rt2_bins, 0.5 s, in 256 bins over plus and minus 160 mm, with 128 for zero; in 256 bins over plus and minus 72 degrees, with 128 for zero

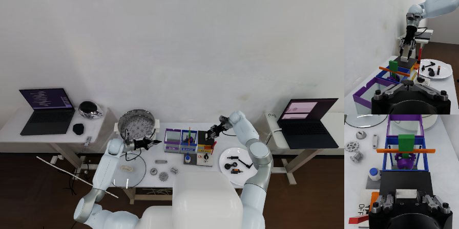R 660 -212 198, 5 57 -82, 100 -9 0, 44. L 548 128 304, 31 -89 -34, -94 -33 0, 0. Camera -68 36 1339, 64 1 -77, 1 -100 -1

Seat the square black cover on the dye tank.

0 129 146 166 128 128 128 255 128 128 128 128 128 128 255
